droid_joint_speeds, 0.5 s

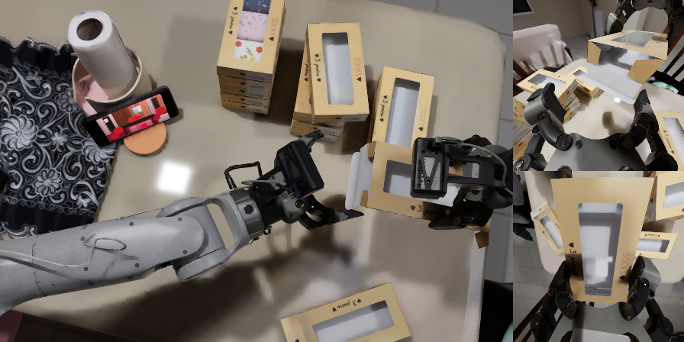R joints 59 -86 -97 -95 -16 -45 -36, 417 -201 244, -5 43 -90, 100 8 -2, 107. L joints 48 -56 -18 -107 50 14 -2, 421 -75 212, 61 -78 -12, -79 -61 -4, 121. Camera 227 14 884, 24 5 -97, 22 -98 0

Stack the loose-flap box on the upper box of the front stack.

[0.00, 0.00, 0.00, 0.00, 0.02, 0.00, 0.00, 0.18, 0.00, 0.12, -0.15, -0.03, -0.08, -0.15, -0.03, 0.00]
